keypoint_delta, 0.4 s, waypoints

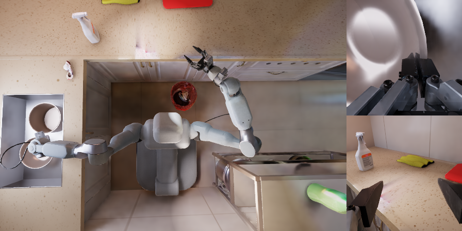R 128 946 428, -73 8 68, 68 0 73, 71. L -783 1267 -132, -36 92 -14, 86 39 34, 3. Camera 1942, 4 100 8, 100 -4 0

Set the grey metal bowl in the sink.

R499499500504502503498502496 L499510498494497496502501499
